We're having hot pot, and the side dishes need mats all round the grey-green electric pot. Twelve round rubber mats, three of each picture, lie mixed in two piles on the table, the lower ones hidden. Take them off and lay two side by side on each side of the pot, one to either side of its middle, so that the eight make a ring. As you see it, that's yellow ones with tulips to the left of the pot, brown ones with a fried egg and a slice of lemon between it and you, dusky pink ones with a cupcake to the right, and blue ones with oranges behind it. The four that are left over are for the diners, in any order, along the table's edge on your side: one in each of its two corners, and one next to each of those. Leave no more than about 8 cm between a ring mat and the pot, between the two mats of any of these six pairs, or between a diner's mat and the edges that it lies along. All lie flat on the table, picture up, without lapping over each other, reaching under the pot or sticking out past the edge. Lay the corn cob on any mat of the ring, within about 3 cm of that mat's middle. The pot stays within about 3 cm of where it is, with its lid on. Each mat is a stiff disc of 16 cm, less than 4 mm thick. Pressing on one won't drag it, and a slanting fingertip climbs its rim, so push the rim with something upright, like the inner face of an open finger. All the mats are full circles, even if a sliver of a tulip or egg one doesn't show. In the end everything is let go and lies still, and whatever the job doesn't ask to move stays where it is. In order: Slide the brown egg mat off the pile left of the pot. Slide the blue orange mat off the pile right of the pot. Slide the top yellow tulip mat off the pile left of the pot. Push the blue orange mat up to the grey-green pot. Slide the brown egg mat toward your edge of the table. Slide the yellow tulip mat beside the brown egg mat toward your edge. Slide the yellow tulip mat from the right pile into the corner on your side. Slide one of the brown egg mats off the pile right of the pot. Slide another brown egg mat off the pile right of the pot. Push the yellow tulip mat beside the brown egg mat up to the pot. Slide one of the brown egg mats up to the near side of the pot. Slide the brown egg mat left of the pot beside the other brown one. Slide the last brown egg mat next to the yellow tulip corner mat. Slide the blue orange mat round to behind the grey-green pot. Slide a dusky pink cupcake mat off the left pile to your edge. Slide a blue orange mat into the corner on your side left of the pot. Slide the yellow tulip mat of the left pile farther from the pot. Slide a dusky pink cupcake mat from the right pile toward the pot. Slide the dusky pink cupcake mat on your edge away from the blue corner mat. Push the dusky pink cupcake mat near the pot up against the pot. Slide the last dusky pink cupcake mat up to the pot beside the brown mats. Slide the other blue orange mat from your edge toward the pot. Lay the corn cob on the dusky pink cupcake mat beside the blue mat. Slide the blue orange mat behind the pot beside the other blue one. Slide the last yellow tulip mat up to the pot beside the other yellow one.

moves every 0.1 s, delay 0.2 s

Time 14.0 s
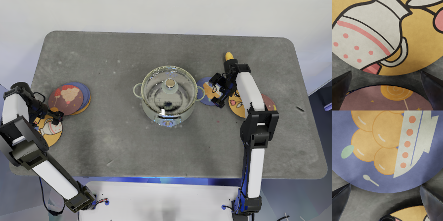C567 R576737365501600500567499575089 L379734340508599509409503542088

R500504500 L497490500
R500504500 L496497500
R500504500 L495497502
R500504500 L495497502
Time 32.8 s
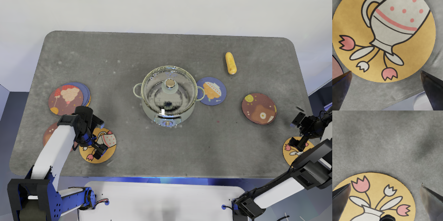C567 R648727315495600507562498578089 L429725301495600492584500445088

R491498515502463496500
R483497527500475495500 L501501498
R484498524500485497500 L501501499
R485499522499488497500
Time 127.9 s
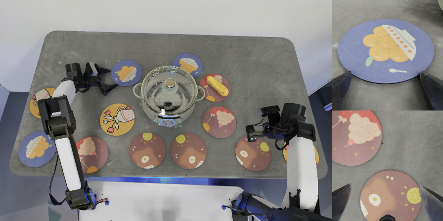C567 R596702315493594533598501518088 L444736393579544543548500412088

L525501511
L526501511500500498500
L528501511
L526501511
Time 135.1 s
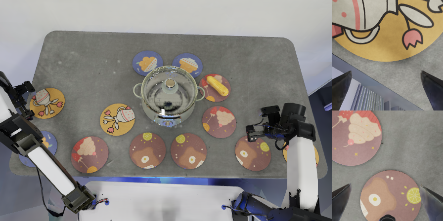C567 R596702315493594533598501518088 L350732343494600494563499423088

L507494508507500495500
L506494507506500496500
L504495506504500497500
L503496504503500499500
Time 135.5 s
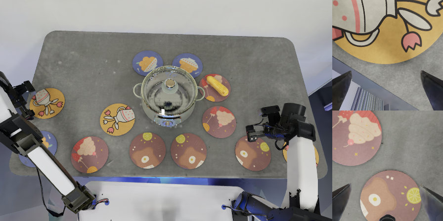C567 R596702315493594533598501518088 L351732343497600496563499423088

L502498502
hold
hold
hold
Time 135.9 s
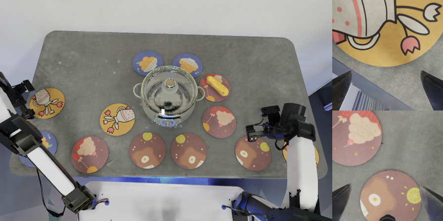C567 R596702315493594533598501518088 L352731344498600498564499423088

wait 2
L500501499501498499500
L500502497501495499500
L500506493501492498500
L500510491500490498500
L500512494501492498500
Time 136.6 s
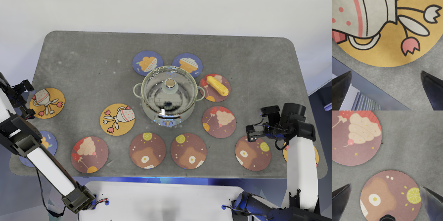C567 R596702315493594533598501518088 L352731344500600499566500425088

L500512497501493499500
L501509500501496500500
L502507502
L506504507
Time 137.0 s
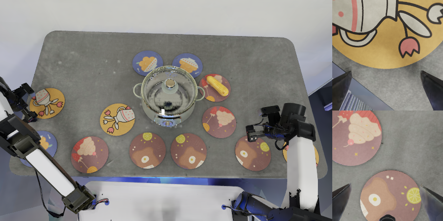C567 R596702315493594533598501518088 L353735342502600500572499431088

L511502512500501500500
L512502514499506500500
L510503514499509500500
L514506514498513499500
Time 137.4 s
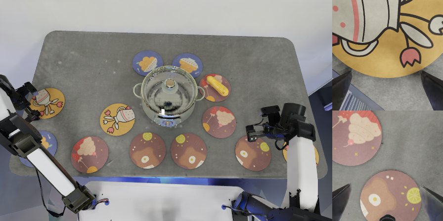C567 R596702315493594533598501518088 L355735345500600501572501430088

L518506515497515499500
L525505518497516500500
L530506518497517501500
L520506510497511501500
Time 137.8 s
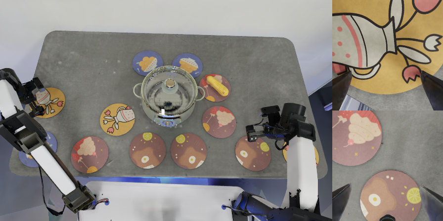C567 R596702315493594533598501518088 L360735352500600501560501420088

L521505508498507501500
L529504510499506499500
L532505511499506498500
L536505512499504498500
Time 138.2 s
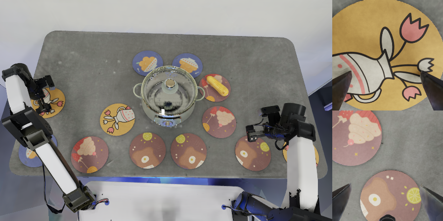C567 R596702315493594533598501518088 L368736356497600500548501412088

L538505510
L535505509499501498500
L538505509500500497500
L538505508
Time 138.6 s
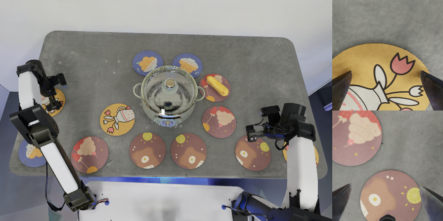C567 R596702315493594533598501518088 L380736360496600499542500409088

L535504507500499497500
L537504508499500497500
L535503507
L528502505
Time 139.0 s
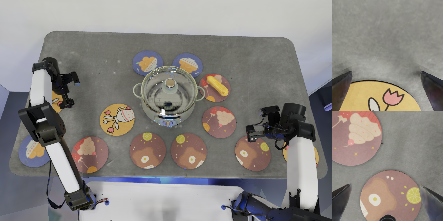C567 R596702315493594533598501518088 L393736363498600499542500409088

L529502506499498499500
L532502508
L528502507
L530504507
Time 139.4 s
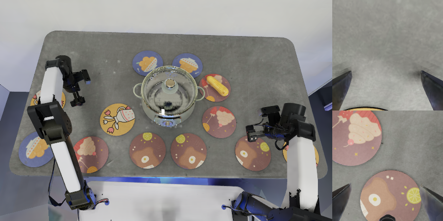C567 R596702315493594533598501518088 L404736366498600499542500409088

L531505507499498499500
L527505507
L529505508499500499500
L531505508
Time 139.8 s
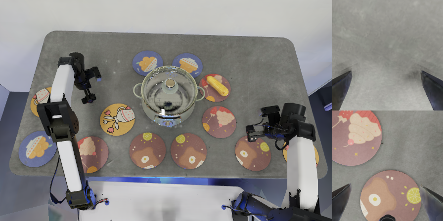C567 R596702315493594533598501518088 L416736369499600500542500409088

L526505506
L525505505499500499500
L522506505499500498500
L521506504
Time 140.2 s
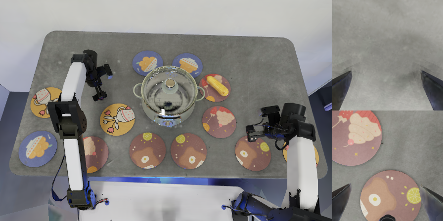C567 R596702315493594533598501518088 L427735372500600501541500409088

L519506502
L510505500
L503505499
L497497497
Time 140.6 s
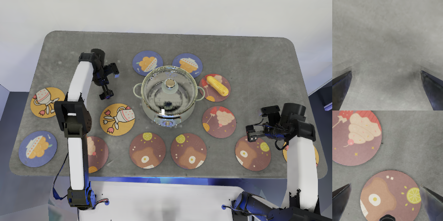C567 R596702315493594533598501518088 L434736374502600501540500409088

L494489496
L488480493499500500500
L484474491
L484477483501495499500
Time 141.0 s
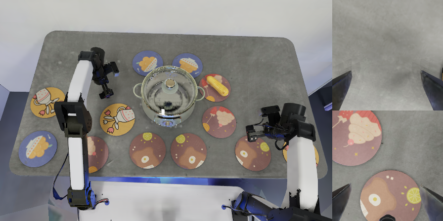C567 R596702315493594533598501518088 L434733374502600500541499409088

L487483475501490497500
L488487472503486496500
L487488471504484495500
L489490478504487496500
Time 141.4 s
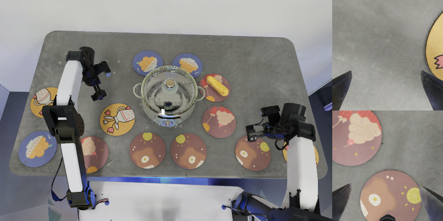C567 R596702315493594533598501518088 L428724366504600501548499412088

L489490479504486496500
L489489474504485496500
L489489476503486496500
L489488476504486497500
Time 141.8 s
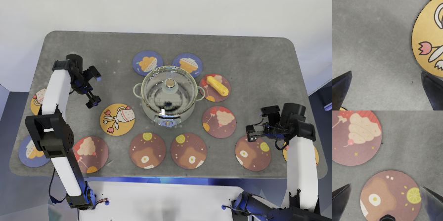C567 R596702315493594533598501518088 L423720355509599506562499422088

L489489472504485496500
L489489476504486497500
L489489477505486497500
L489489472505485497500
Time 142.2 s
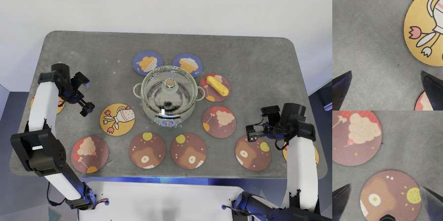C567 R596702315493594533598501518088 L419714345512599512575499434088

L488488475504486497500
L488488476505486497500
L489490474504486497500
L490489476504487498500
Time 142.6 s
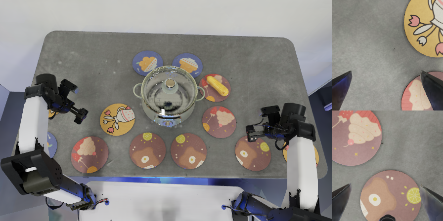C567 R596702315493594533598501518088 L414710335513597520586499449088

L492491481504489499500
L493494484503491499500
L494495487503492499500
L495496490502493499500
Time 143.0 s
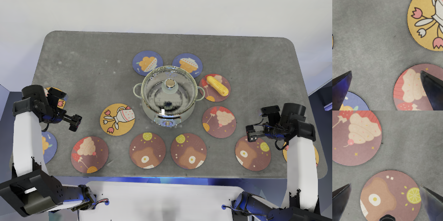C567 R596702315493594533598501518088 L410705326512596527593499462088

L496496492502495499500
L497498493501496499500
L497498493501496500500
L497498493501496500500
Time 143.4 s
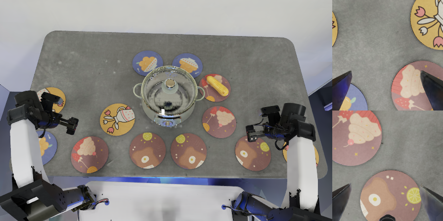C567 R596702315493594533598501518088 L409704322511595530595499469088

L497497493501496500500
L497498494501497499500
L498500496
hold
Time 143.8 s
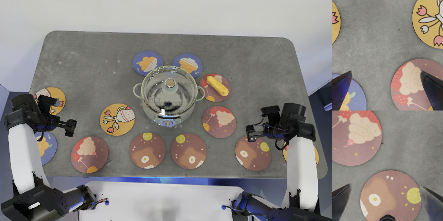C567 R596702315493594533598501518088 L408702320510594532596499473088

hold
hold
hold
hold
hold
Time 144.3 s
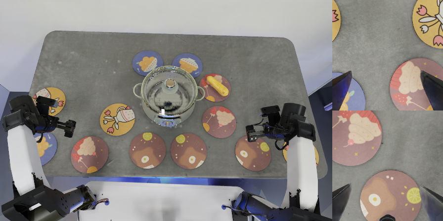C567 R596702315493594533598501518088 L407703319511594532597498474088

hold
L492504504498502501500
L484508507497504502500
L475513511495508503500
L469515513494510503500
L477512509495508503500
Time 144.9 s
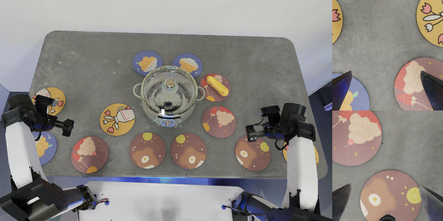C567 R596702315493594533598501518088 L404705321511595529596498471088

L478512507494508503500
L474513510493510503500
L471517511493510503500
L471517510493511503500
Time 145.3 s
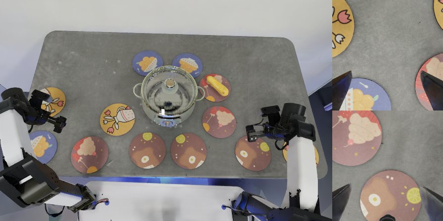C567 R596702315493594533598501518088 L394709326510597523592499462088

L469517511493511504500
L470518510492510504500
L471518510492511504500
L470518510492511504500
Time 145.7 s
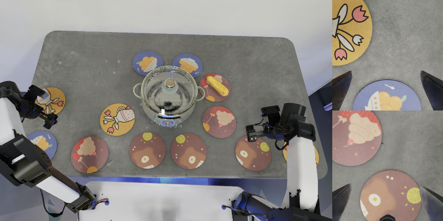C567 R596702315493594533598501518088 L382716332508599514587500451088

L471518509492511504500
L471519509492510504500
L471519509492511504500
L473519508493510503500
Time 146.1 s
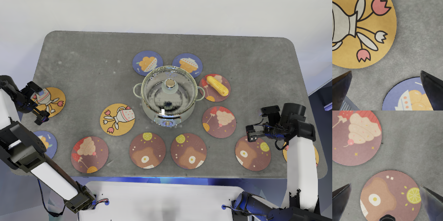C567 R596702315493594533598501518088 L371722337503600507580502440088

L474519507493510503500
L477517506493509503500
L481515504494507502500
L486513502494506502500
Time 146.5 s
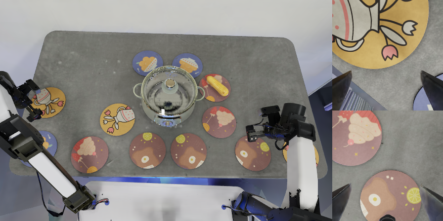C567 R596702315493594533598501518088 L360728343497600501572502431088

L488512501495505501500
L491511501495505501500
L495509499496503500500
L498510496497502499500
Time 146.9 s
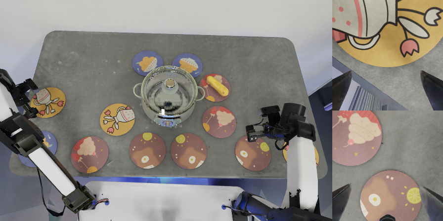C567 R596702315493594533598501518088 L353731345493600498567503426088

L499512495
L499514495
L500512497
L501512497
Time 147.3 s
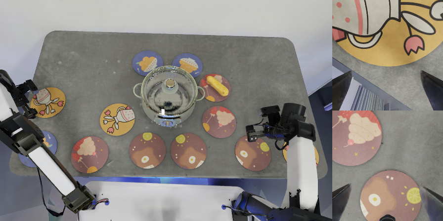C567 R596702315493594533598501518088 L352733345493600496565502424088

L502513497
L501511497
L501507498
L501506498
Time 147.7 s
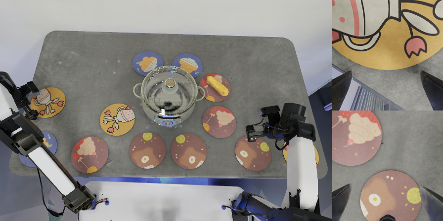C567 R596702315493594533598501518088 L352735345493600496565501424088

L502506498
L502505498
L502505498
L501504498
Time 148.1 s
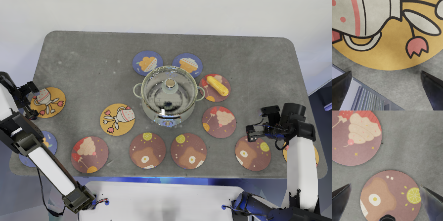C567 R596702315493594533598501518088 L352736345493600496565502424088

L501502498
L501502499
hold
hold
